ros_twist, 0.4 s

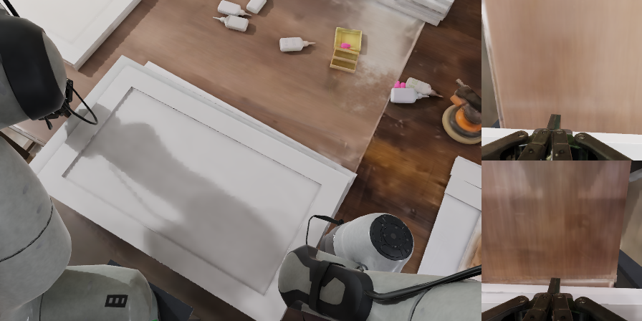R 314 -39 27, -1 13 -99, -100 3 1, 0. L 330 692 42, -1 -11 -99, 100 -2 0, 1. Camera 106 56 955, 33 18 -93, 47 -88 0

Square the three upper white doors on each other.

right_twist: {linear: {x: 0.001, y: -0.007, z: 0.000}, angular: {x: 0.00, y: 0.00, z: 0.00}}
right_gripper: {position: 0.000}
left_twist: {linear: {x: -0.004, y: -0.026, z: -0.005}, angular: {x: 0.05, y: -0.01, z: 0.01}}
left_gripper: {position: 0.000}
